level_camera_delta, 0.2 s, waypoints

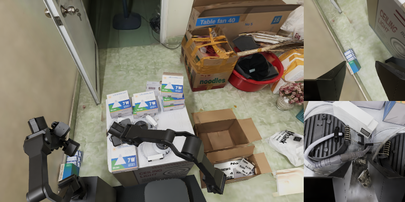R -131 911 390, -15 85 50, 94 -3 34, 26. L -428 813 316, -6 90 43, 88 25 -40, 48. Camera 929, -1 83 55, 100 1 0

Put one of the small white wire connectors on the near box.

R500500500500500500474 L500500500500500500502
